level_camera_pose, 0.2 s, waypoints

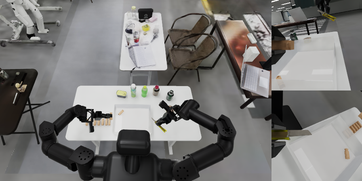R 178 1155 442, -61 79 -9, 41 42 81, 23. L -206 1185 509, 91 39 14, -41 91 9, 17. Camera 1378, 0 84 54, 100 0 0
R544789361439579491541542581023 L449796377591539514459591509017

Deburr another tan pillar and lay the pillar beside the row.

R549790362441581492546541579000 L442798379589544514454589508000
